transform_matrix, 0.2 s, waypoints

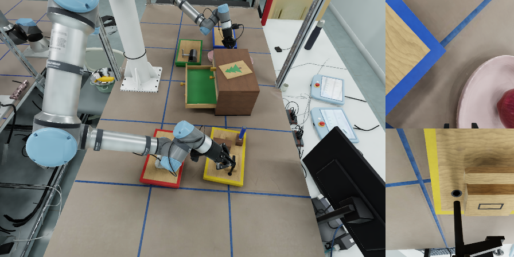R 583 -730 170, 73 -10 -67, 14 99 1, 12. L 657 312 62, 32 -32 -89, 64 -62 46, 30. Camera 415 -1131 1006, -2 57 -82, 100 5 1
right matrix: -0.665 0.139 0.733 0.583 0.101 0.990 -0.097 -0.730 -0.740 0.009 -0.673 0.170; gripper: 0.012
left matrix: 0.700 0.638 0.322 0.657 0.714 -0.621 -0.323 0.312 -0.006 0.456 -0.890 0.062; gripper: 0.030

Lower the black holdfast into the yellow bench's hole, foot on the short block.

right matrix: -0.659 0.145 0.738 0.583 0.096 0.989 -0.109 -0.729 -0.746 -0.001 -0.666 0.161; gripper: 0.000
